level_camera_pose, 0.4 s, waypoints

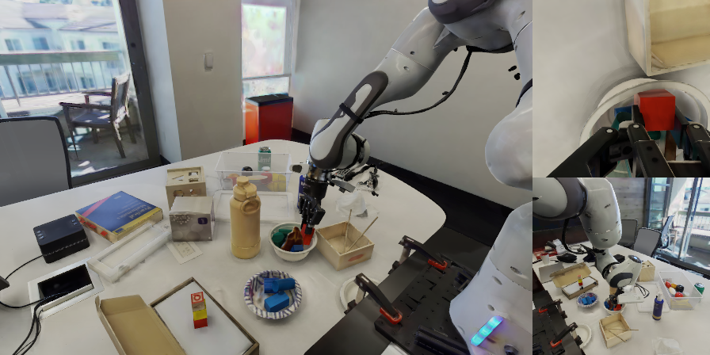R 141 569 723, -14 96 -25, 28 -20 -94, 29. Camera 648, 1 47 88, 100 -2 0
R535642431486596475528480406029

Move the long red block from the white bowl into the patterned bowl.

R539619430486595473529478407000
